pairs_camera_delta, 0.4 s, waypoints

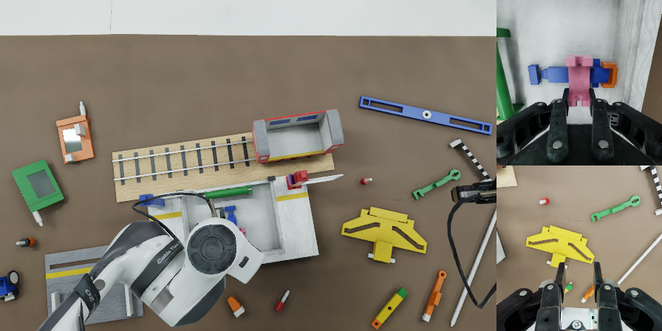R 393 53 616, -2 15 99, 100 -7 3, 30. L -61 171 820, -3 16 99, 14 98 -15, 29. Camera 873, 1 -15 -99

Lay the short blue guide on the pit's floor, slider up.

R: position x=+0 y=+0 z=+0 rotation rx=-0.2 ry=+0.3 rz=+0.2 grip=-1 | L: position x=-2 y=-12 z=+4 rotation rx=-0.4 ry=-0.1 rz=-0.2 grip=-29
